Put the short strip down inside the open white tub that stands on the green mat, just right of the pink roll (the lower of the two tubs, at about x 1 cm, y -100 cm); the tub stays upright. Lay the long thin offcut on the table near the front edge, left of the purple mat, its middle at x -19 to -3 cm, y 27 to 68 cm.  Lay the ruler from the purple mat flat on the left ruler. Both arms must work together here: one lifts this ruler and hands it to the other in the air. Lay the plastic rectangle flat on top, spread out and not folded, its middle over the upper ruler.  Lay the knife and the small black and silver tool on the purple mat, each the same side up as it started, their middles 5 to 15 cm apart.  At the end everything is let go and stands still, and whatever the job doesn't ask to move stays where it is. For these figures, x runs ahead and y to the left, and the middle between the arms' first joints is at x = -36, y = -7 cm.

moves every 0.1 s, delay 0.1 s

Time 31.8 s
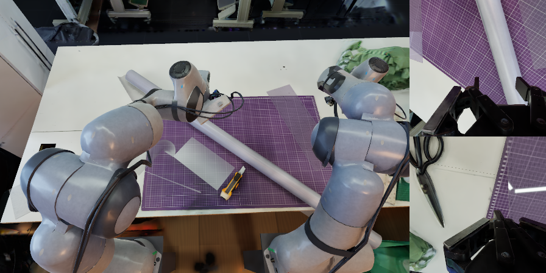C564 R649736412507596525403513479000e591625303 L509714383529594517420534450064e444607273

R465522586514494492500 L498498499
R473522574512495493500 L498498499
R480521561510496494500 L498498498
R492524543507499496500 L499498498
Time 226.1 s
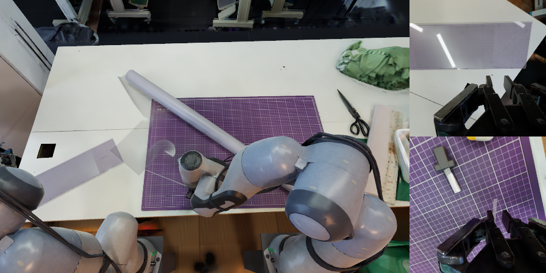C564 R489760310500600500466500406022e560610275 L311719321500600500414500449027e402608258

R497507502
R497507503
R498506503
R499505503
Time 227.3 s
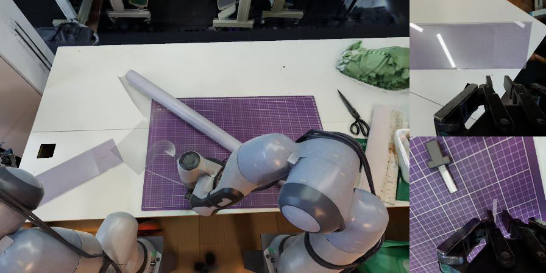C564 R488764310500600498465498406022e558612278 L311719321500600500414500449027e402608258

R500500500500500500500
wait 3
R500503500
R500506500501501500500
R501507501
R501510501
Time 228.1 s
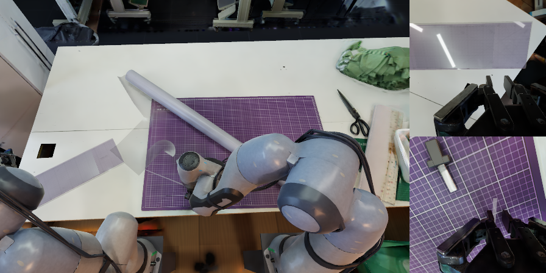C564 R488764310501600498465499406022e557612278 L311719321500600500414500449027e402608258

R501512501502501501500
R501513500
R501513500
R502513499
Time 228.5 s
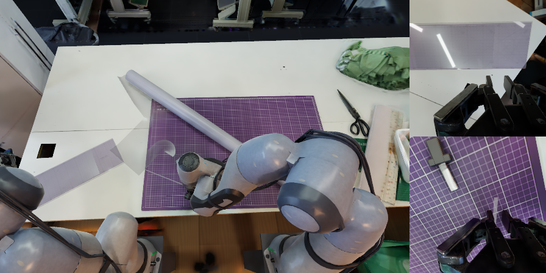C564 R488764310500600500466500406022e557612278 L311719321500600500414500449027e402608258

R502513499500501500477
R502513499500501500477
R502513498500501500477
R500500500500500500500
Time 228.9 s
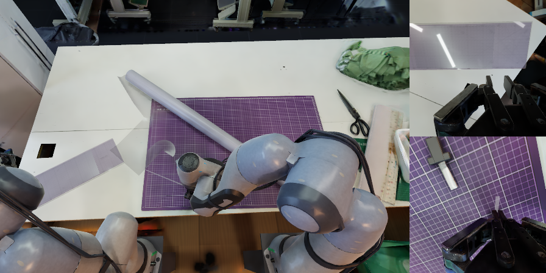C564 R487764310500600500466500406003e557612278 L311719321500600500414500449027e402608258

R500500500500500500504
hold
hold
hold
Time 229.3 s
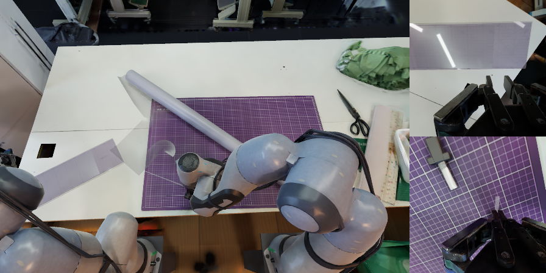C564 R487764310500600500466500406007e557612278 L311719321500600500414500449027e402608258

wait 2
R500503500
R500505500
R500508500
R500511500
R500511500
R500511500
R500511500500501500493
R500511500500501500493
R500511500500501500493
R501511500
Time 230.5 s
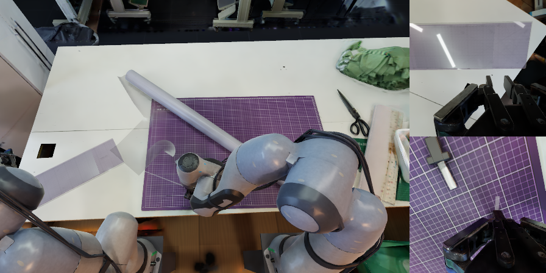C564 R487764310500600500466500406003e557612278 L311719321500600500414500449027e402608258

R501511500
R501511500
R501511500
R501511500
R501511500
R501511500
R501511500
R501511500
R501511500
R501511500
R501511500
R501511500
R501511500
R501511500
R501497500
R501483500
R496471501
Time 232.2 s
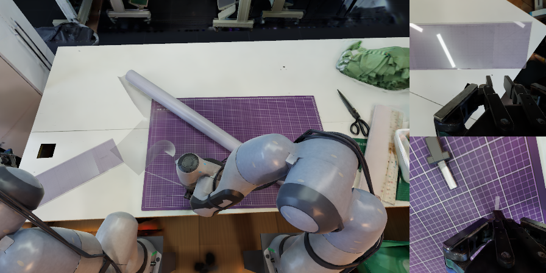C564 R487764310500600500465500406003e557612278 L311719321500600500414500449027e402608258

R493458503
R481457508501494500497
R472460511502488499497
R456471514502483499497
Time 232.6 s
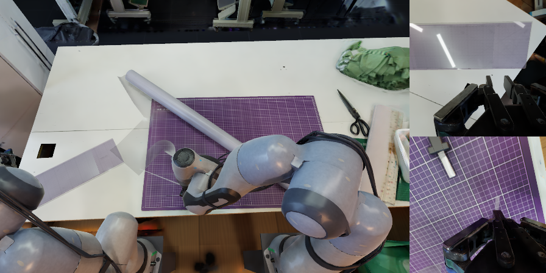C564 R481755311499600499469499405003e557611277 L311719321500600500414500449027e402608258

R442480516501481499497
R430489517500479499497
R422496517500478499497
R419501515499477499497
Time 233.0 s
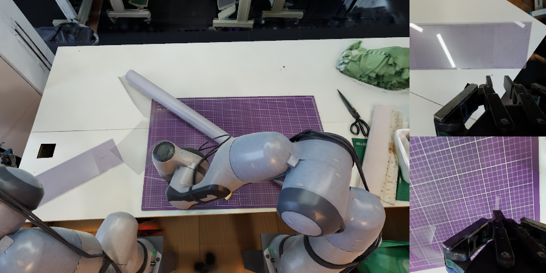C564 R463749315499600501488501401003e553615280 L311719321500600500414500449027e402608258

R419503514499477499497
R420503512500477499497
R421501510500476499497
R421500507501476499497
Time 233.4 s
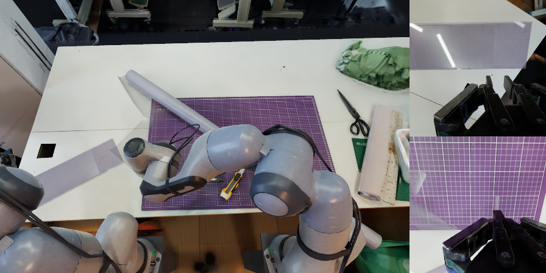C564 R440751317499600499511499401003e541627288 L311719321500600500414500449027e402608258

R421498505501476500497
R432504504502481500497
R443511503502485500497
R461518503502491499497
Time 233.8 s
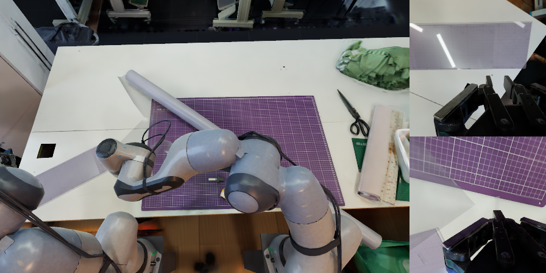C564 R421753315499600499530499405003e529641291 L311719321500600500414500449027e402608258

R474522503502494499497
R484519505502497500497
R491514506502497500497
R493506507502498501497
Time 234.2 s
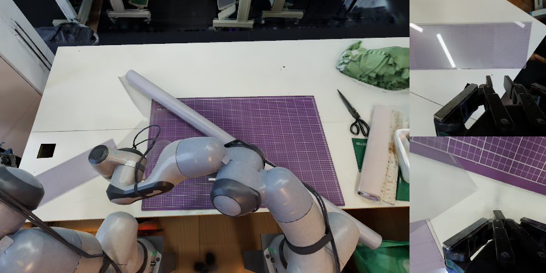C564 R416763314501600498533498406003e523650291 L311719321500600500414500449027e402608258

R493501506502498501497
R493497506502498502497
R500500500500500500497
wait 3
R500498500
R500496500
R500496500500500500521
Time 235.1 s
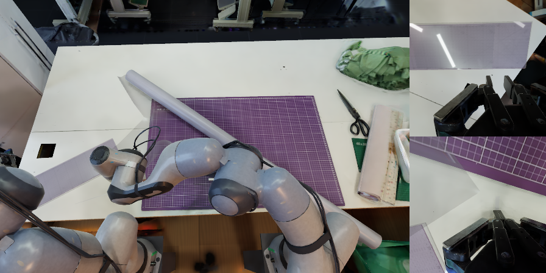C564 R416764315501600498533497406003e522652291 L311719321500600500414500449027e402608258

R500496500500500500521
R500497500500500500521
R500497500500500500509
R500500500
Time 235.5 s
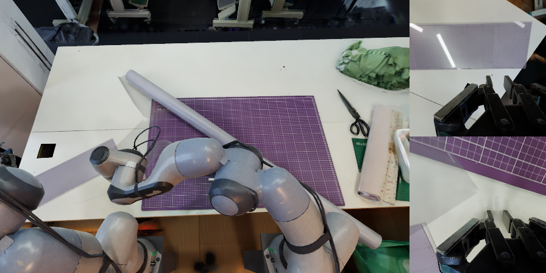C564 R416764314501600498533497406024e522652291 L311719321500600500414500449027e402608258

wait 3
R500485501
R501471501
R505456504
R509442506
R519434510
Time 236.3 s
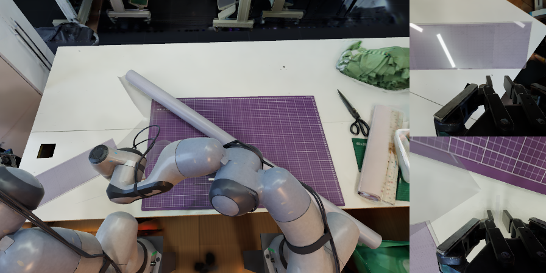C564 R415760316501600499532498405024e524649291 L311719321500600500414500449027e402608258

R528431512
R537433514
R544435515
R548437514
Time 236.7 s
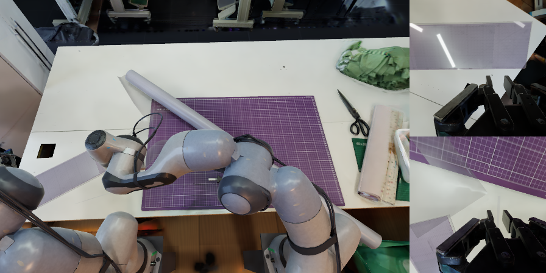C564 R421742323500600498532498405024e530640291 L311719321500600500414500449027e402608258

R549438513
R538454505
R527470497
R517484491
